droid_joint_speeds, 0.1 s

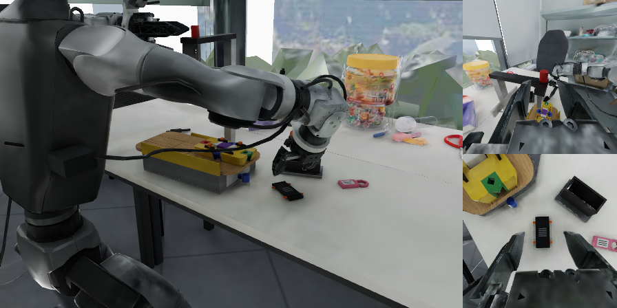R joints -43 -76 41 26 32 8 67, 292 -271 53, 24 48 -84, 89 -46 0, 62. L joints -55 67 -26 -44 -93 21 5, 240 -30 302, 38 -93 1, -93 -38 2, 41. Camera -289 -607 359, 71 59 -38, 64 -77 0

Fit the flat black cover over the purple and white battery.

[-0.01, 0.01, 0.00, 0.00, 0.00, 0.00, 0.00, 0.28, 0.00, 0.00, 0.00, 0.00, 0.00, 0.00, 0.00, 0.51]
